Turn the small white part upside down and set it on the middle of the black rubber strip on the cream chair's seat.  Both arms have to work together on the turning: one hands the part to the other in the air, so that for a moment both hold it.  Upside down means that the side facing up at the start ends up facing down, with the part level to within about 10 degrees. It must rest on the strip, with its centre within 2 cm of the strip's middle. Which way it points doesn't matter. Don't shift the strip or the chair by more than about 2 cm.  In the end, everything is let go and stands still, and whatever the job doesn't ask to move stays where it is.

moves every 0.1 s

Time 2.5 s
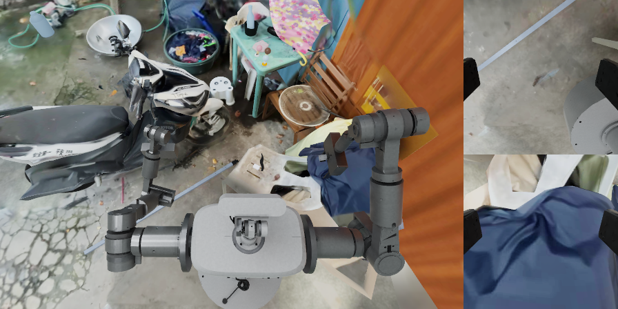C562 R608767373499600499501501600094e602620335 L407807402500600501600500498094e400781347

L502502502e501501500
L510509507501500501500e504503498
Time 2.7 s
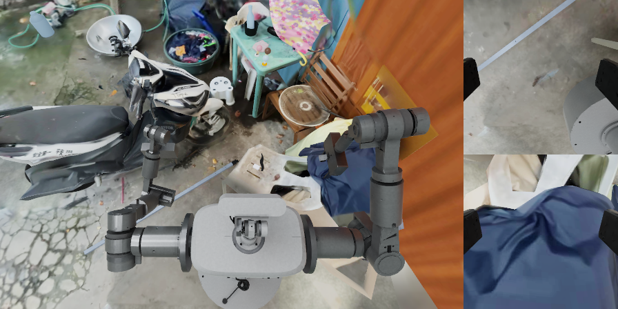C562 R609767373499600499501501600094e602620334 L408807403500600501600500498094e400781347

L520517514503501502500e509506495
L531525519505501502500e513508493
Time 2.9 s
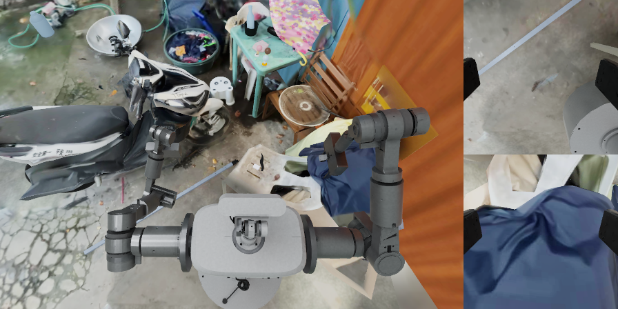C562 R609767373499600499501501600094e602620334 L413811406499600505600501497094e403782346

L541531523507502503500e517510490
L551535525509504503500e520511489
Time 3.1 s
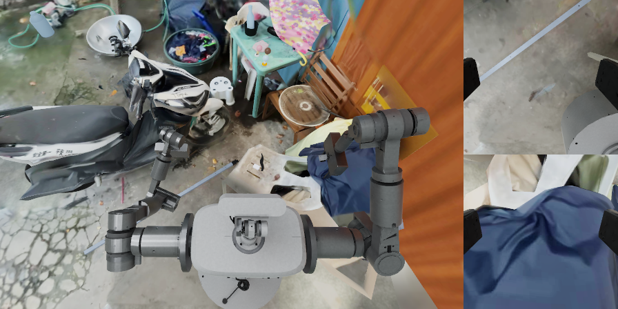C562 R609767373499600499501501600094e602620334 L423817412497599511600503496094e406784344

L561537525511505502500e523512487
L570537524513507501500e526512485
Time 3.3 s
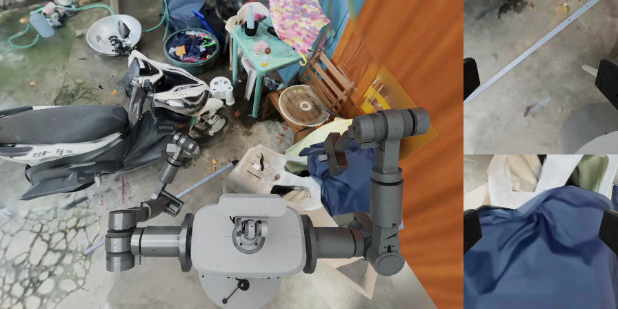C562 R609767373499600499501501600094e602620334 L436825417497598520600505492094e411786342

L580535521514509501500e528511484
L589531515515511499500e529510484
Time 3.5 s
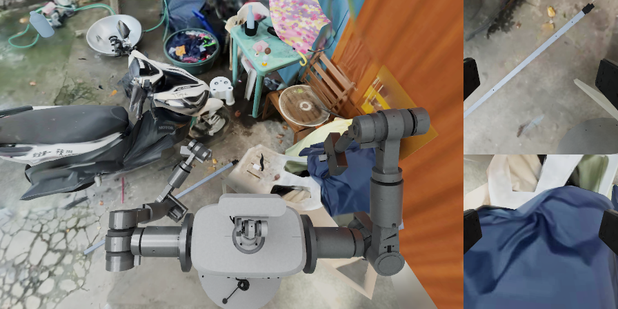C562 R609767373499600499501501600094e602620334 L449830421497596528599506488094e416788339

L597526508516513497500e529510482
L602520501516514495500e529508482
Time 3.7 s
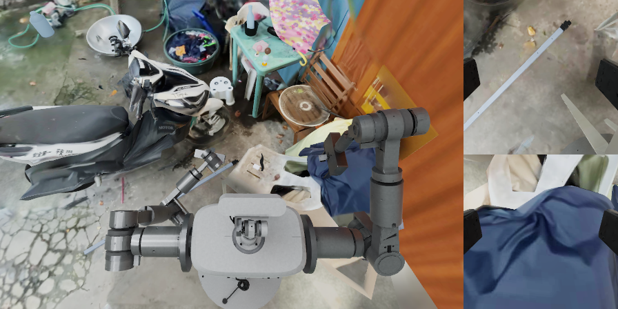C562 R609767373499600499501501600094e602620334 L474836423504591542597506477094e423790335

L604512493515516494500e529507482
L601506485514516493500e527505483
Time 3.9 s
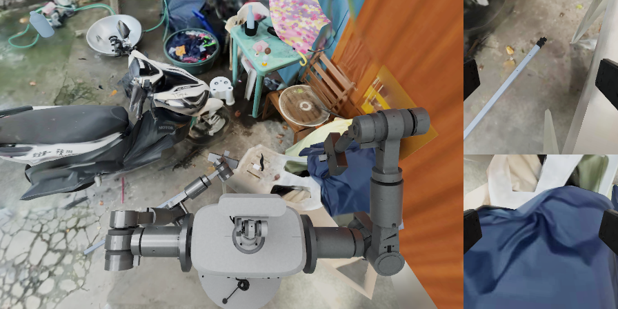C562 R609767373499600499501501600094e602620334 L491837422511587549595505469094e428791332

L595501479512515492500e524504484
L585497475510514492500e521503485
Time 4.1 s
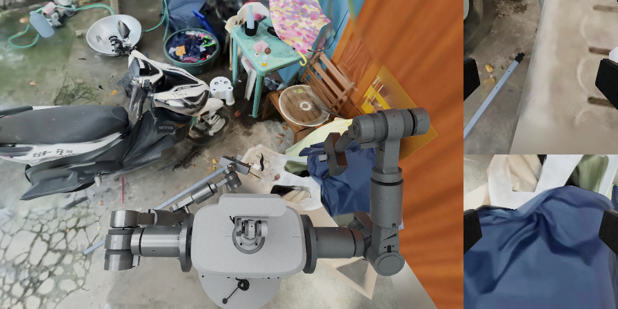C562 R609767373499600499501501600094e602620334 L515837417524579556590502457094e434792328

L571495475509512493500e517502487
L553496478506509495500e512502491
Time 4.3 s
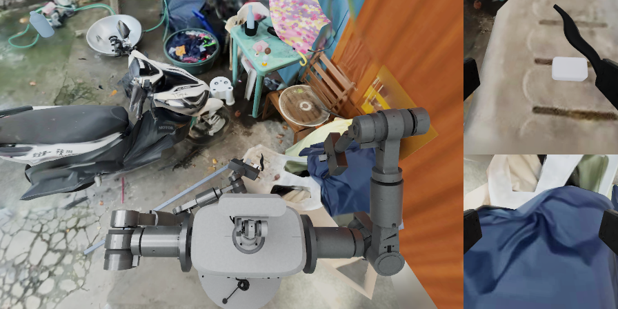C562 R609767373499600499501501600094e602620334 L528836412533575558587501450094e437792326

L531498485503506497500e507501495
L512500493501502498500e502501497
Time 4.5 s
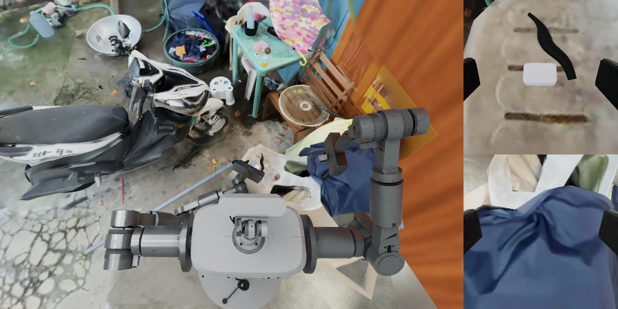C562 R609767373499600499501501600094e602620334 L534834410536573558585500448094e438792325

L502502497
L501502498
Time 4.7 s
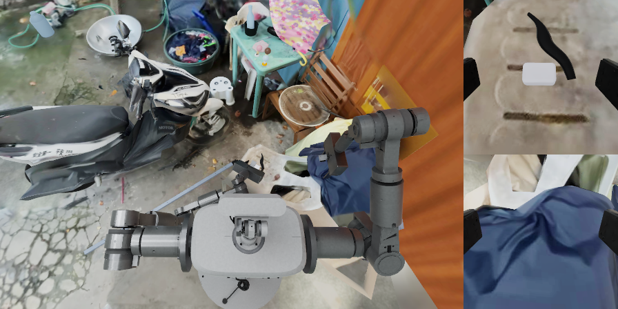C562 R609767373499600499501501600094e602620334 L534835410536573558585500448094e438792325

L501502498
L501502498
L501502498
L501502499
L501502498
hold
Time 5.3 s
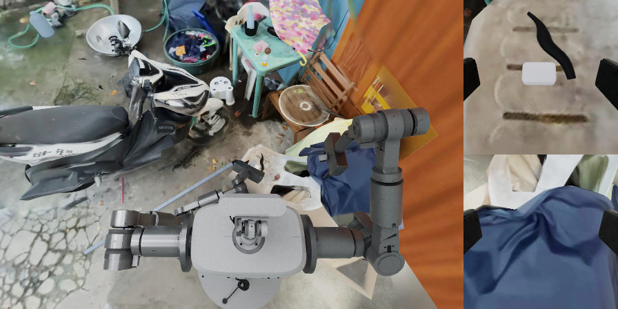C562 R609767373499600499501501600094e602620334 L534835410536573558585499448094e438792325

hold
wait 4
L498500496500500500466
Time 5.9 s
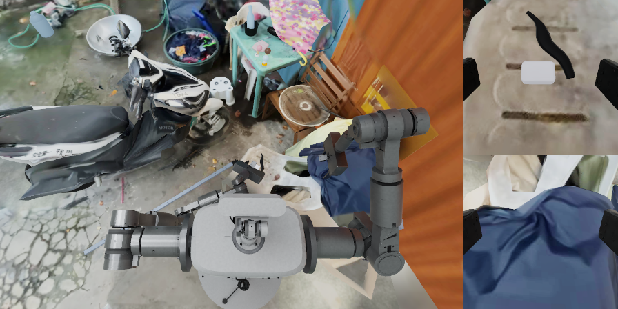C562 R609767373499600499501501600094e602620334 L534835409536573558585499448085e438793324

L495499492500500501466
L497504496500500501485
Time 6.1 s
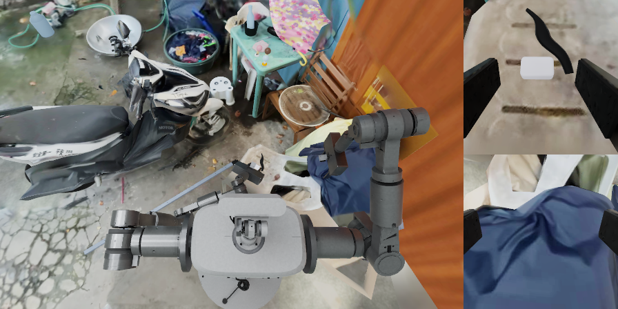C562 R609767373499600499501501600094e602620334 L533835408536573558585500448060e438793323

L501510502e508503487
L502510503e511502487
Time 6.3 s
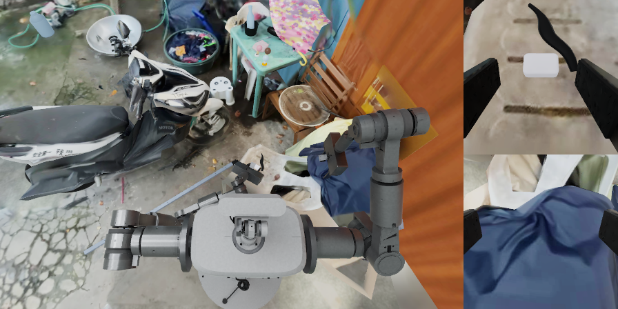C562 R609767373499600499501501600094e602620334 L533837408536573558585500448060e439794321

L504508503
L503507505
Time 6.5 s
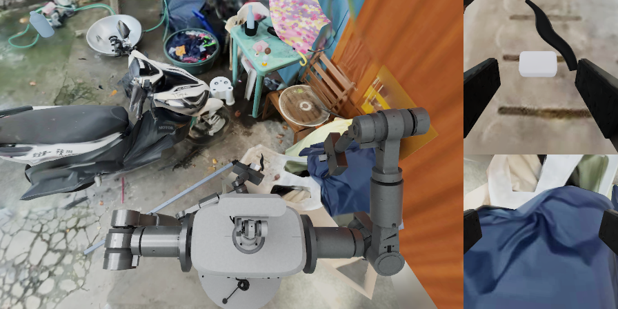C562 R609767373499600499501501600094e602620334 L534839409536573558585500448060e440794320

L503506505
L503505504
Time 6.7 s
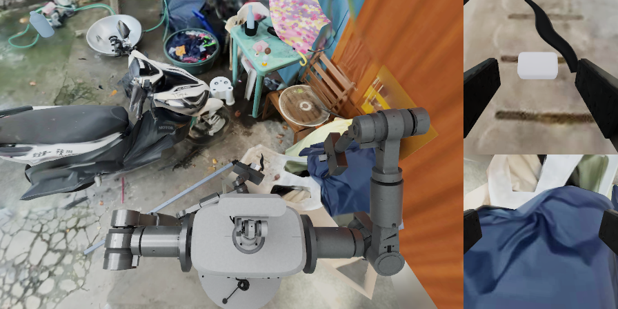C562 R609767373499600499501501600094e602620334 L534841410536573558585500448060e441793321

L502504503
L502504503
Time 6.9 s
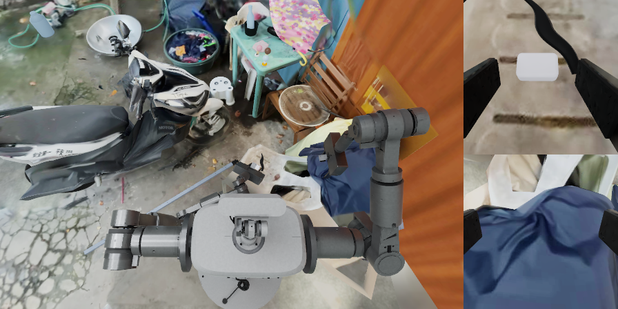C562 R609767373499600499501501600094e602620334 L535842410536573558585500448060e441793321

L502504504e505499498
L502503504e505499498
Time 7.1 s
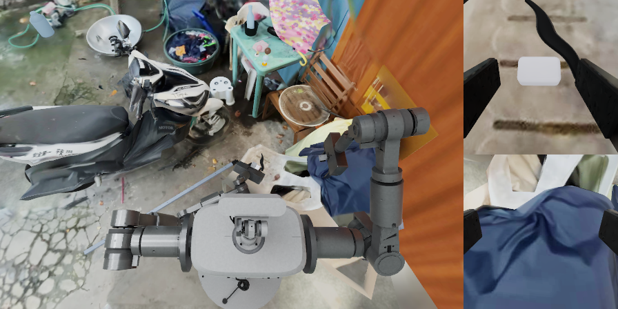C562 R609767373499600499501501600094e602620334 L535842412536573558585500448060e442793321

L502503503
L501503502
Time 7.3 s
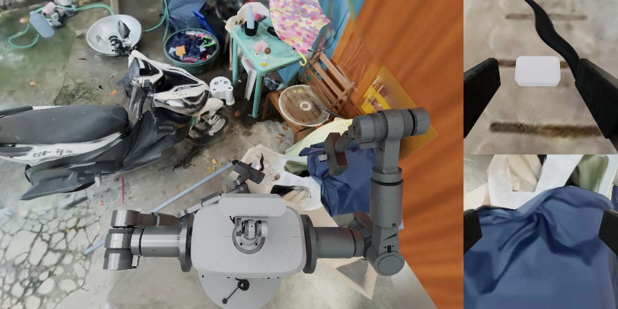C562 R609767373499600499501501600094e602620334 L535843412536573558585500448060e443793321

L501503502
L501502502
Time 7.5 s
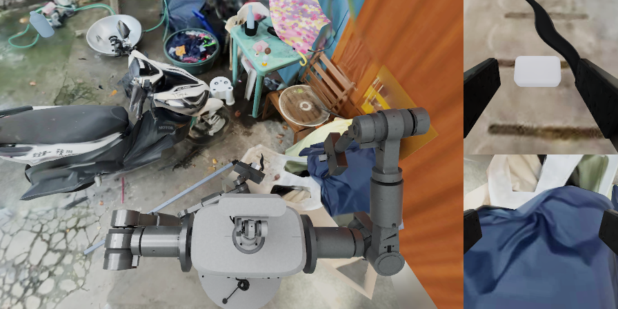C562 R609767373499600499501501600094e602620334 L536844412536573558585500448060e443792321

L501502502
L501502502
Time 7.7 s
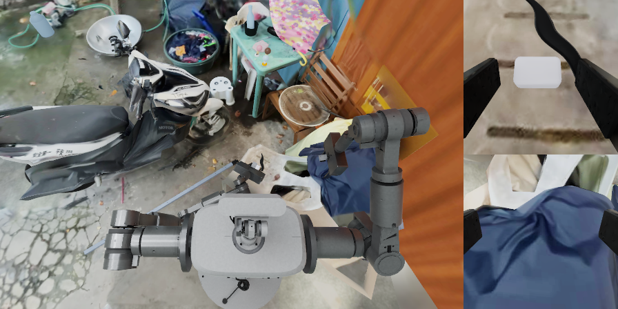C562 R609767373499600499501501600094e602620334 L536844412536573558585500448060e443792321

L501501502
L501501501
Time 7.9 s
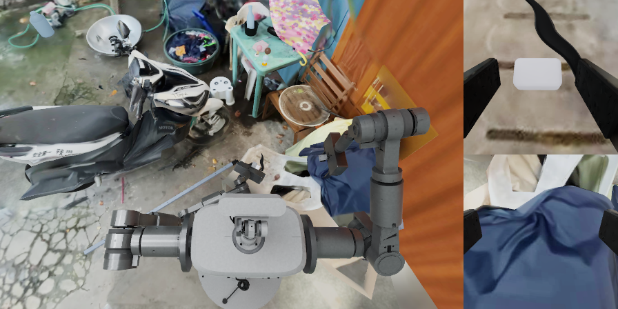C562 R609767373499600499501501600094e602620334 L536844413536573558585500448060e443792322

L501502501
L501502502
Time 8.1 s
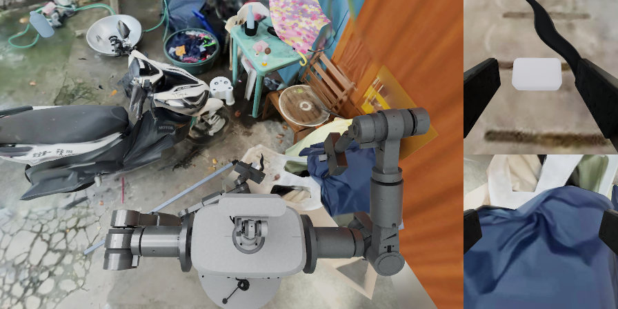C562 R609767373499600499501501600094e602620334 L536845413536573558585500448060e443792322

L501501502
L501501501
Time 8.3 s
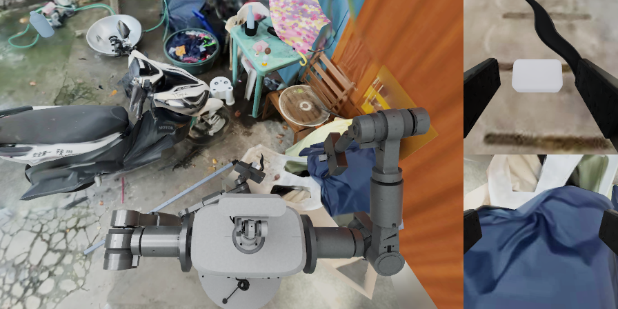C562 R609767373499600499501501600094e602620334 L536845413536573558585500448060e444792322

L501502501
L500502502
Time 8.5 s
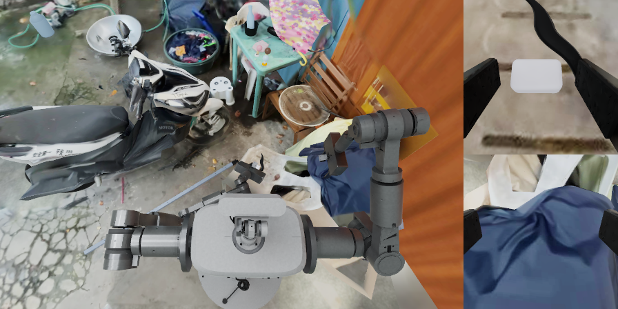C562 R609767373499600499501501600094e602620334 L537845414536573558585500448060e444792322

L500501502
L501501501
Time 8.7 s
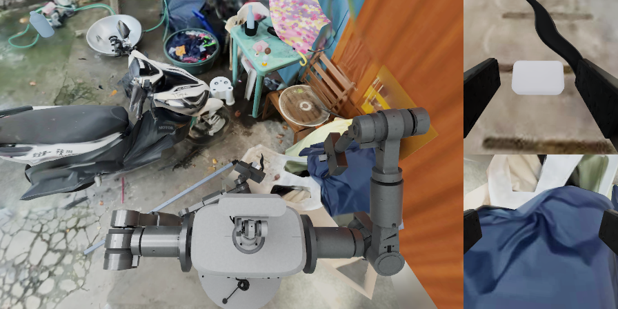C562 R609767373499600499501501600094e602620334 L537846414536573558585500448060e444792322

L501502501
hold
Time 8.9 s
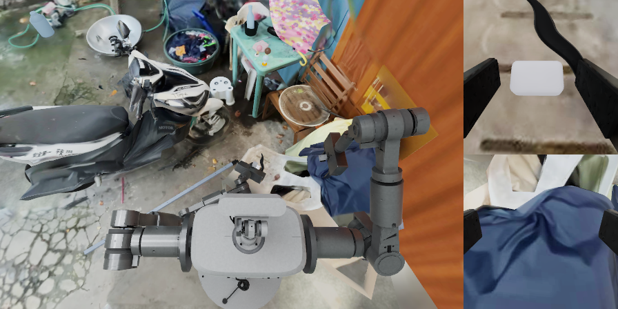C562 R609767373499600499501501600094e602620334 L537846414536573558585500448060e444791323

hold
hold
hold
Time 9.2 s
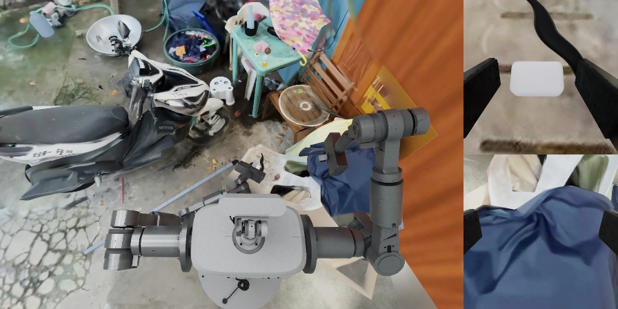C562 R609767373499600499501501600094e602620334 L537846414536573558585500448060e444791323

L500499500500499500460
L500498500500499500460
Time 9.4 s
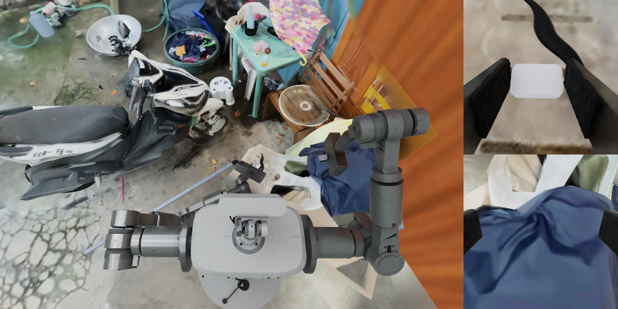C562 R609767373499600499501501600094e602620334 L537845414536573559585500448040e444791323

L500498500500500500460
L500499500500500500463
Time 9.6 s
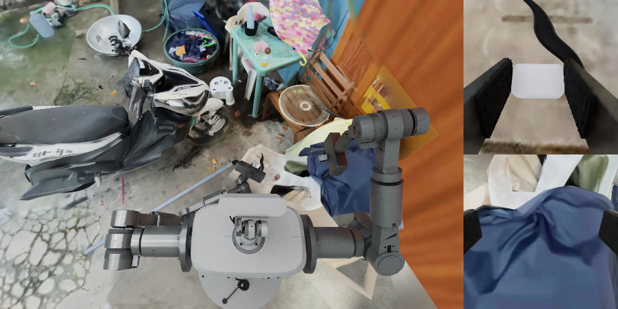C562 R609767373499600499501501600094e602620334 L537845414535573559586500448038e444791323

L500500500500500500463
L500501500500500500463
L501495498499500495490
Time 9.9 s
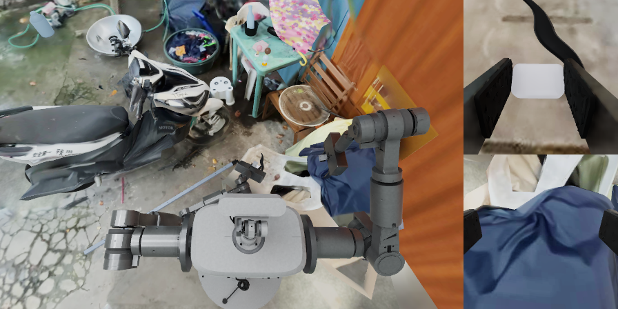C562 R609767373499600499501501600094e602620334 L537845414536572559586499448038e444791322

L502490497498499491490
L500486496496498487490
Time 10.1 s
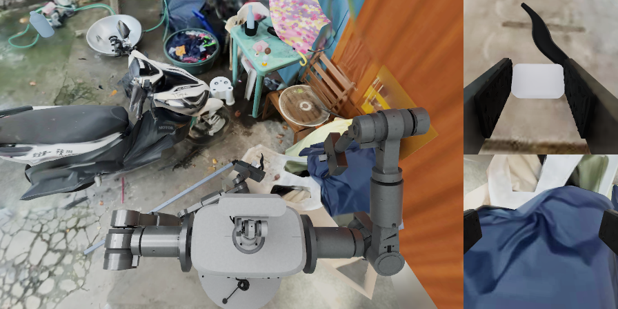C562 R609767373499600499501501600094e602620334 L538842414541571558586491449038e442793321

L500482496495497483490
L498481496495497482490
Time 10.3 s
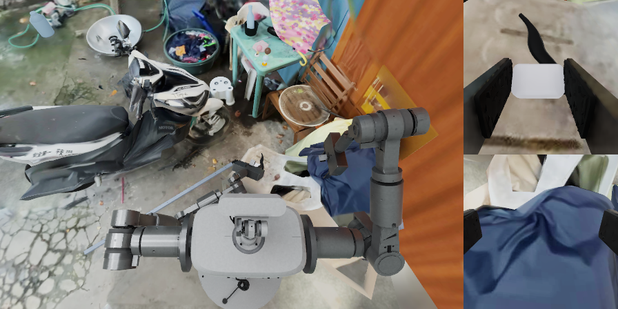C562 R609767373499600499501501600094e602620334 L538838413549567556585478452038e438795319

L498482496495497483490e475507499
L497481498495497483490e474506501
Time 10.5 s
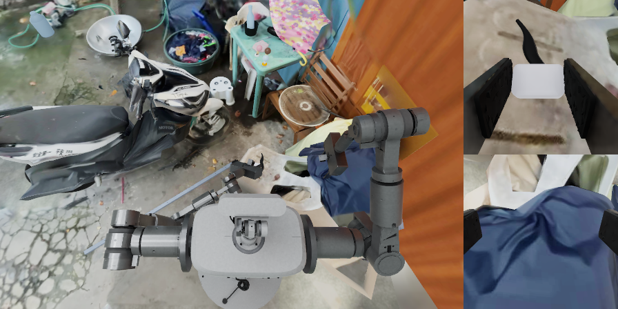C562 R609767373499600499501501600094e602620334 L537834412556562554582465455038e433796319

L496480499495498483490
L495480499495498482490
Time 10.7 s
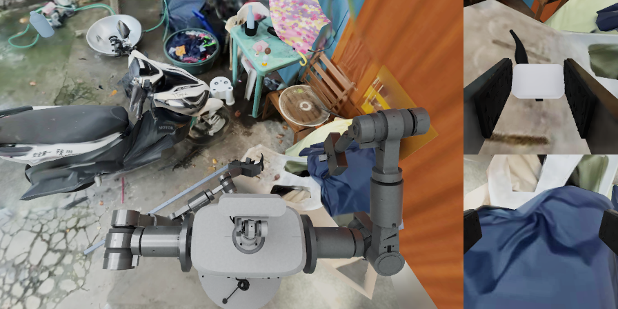C562 R609767373499600499501501600094e602620334 L537829412563556553577453457038e428798318

L494481498495497483490
L493480499495497483490
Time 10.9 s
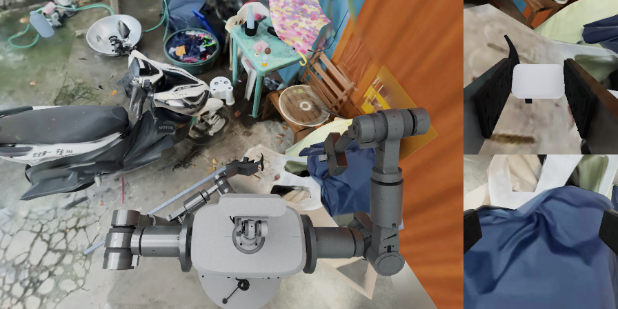C562 R609767373499600499501501600094e602620334 L535825412569550552572442461038e424799317

L493479500495498482490e478504497
L492480500494497482490
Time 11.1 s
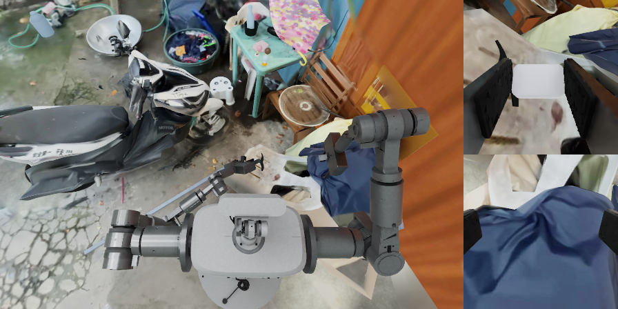C562 R609767373499600499501501600094e602620334 L534820412574543552564431465038e420800316

L492479500495497483490
L492479501495497483490
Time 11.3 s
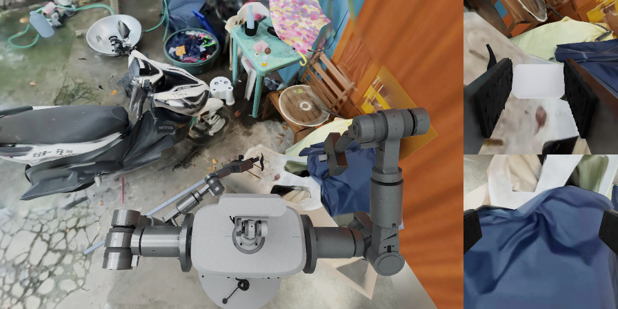C562 R609767373499600499501501600094e602620334 L533815412578535552555422469038e416800314

L491479501495497482490
L491478501495498482490e479501499
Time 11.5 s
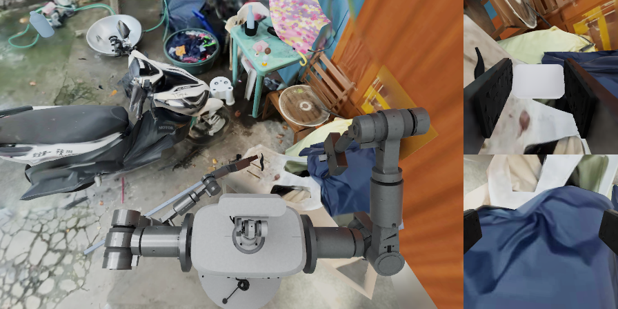C562 R609767373499600499501501600094e602620334 L531811412581526552544414474038e413801313

L490479502495498483490e480500500
L489479502495497483490
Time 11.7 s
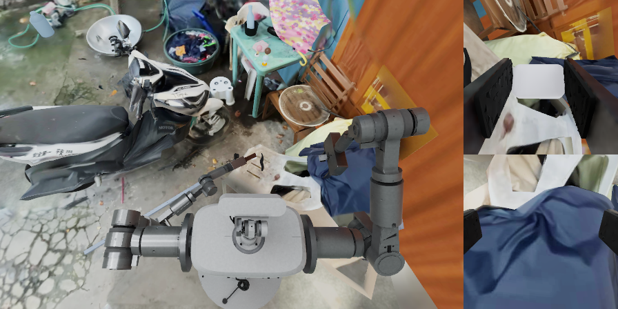C562 R609767373499600499501501600094e602620334 L529806413583518553534409477038e408801313

L490478502495497482490
L489479502495497482490
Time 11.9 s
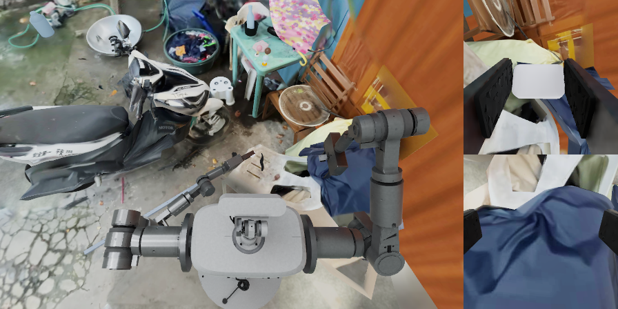C562 R609767373499600499501501600094e602620334 L527801414584508554521404482038e406801313

L489478503495497483490
L489478503495498483490
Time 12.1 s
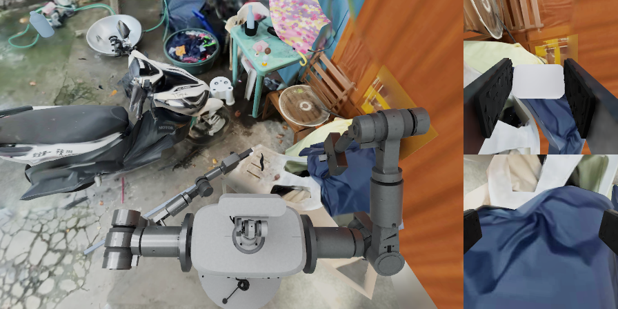C562 R609767373499600499501501600094e602620334 L524796414583499556509401486038e403801313

L489478503495498482490
L488478503495497483490
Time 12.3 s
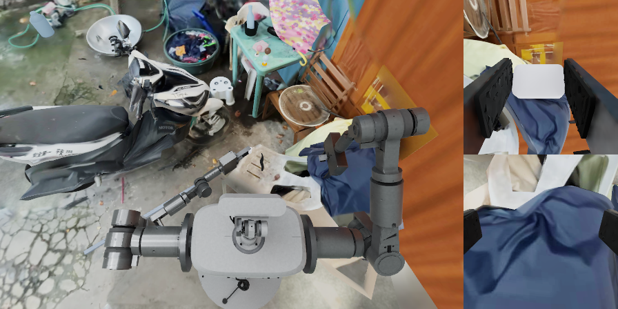C562 R609767373499600499501501600094e602620334 L522791415581491557496401490038e399800314

L489478503495497483490
L489477503495497482490
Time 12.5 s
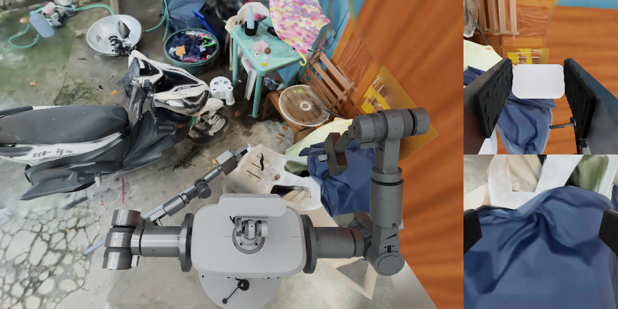C562 R609767373499600499501501600094e602620334 L520786415578483560483402494038e398800315

L489478503495497483490
L490478503495497483490
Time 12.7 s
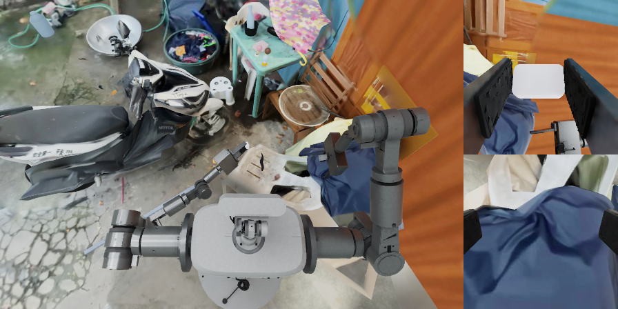C562 R609767373499600499501501600094e602620334 L517781416574475562471404497038e398800315

L491477503495498482490
L492477503495498482490
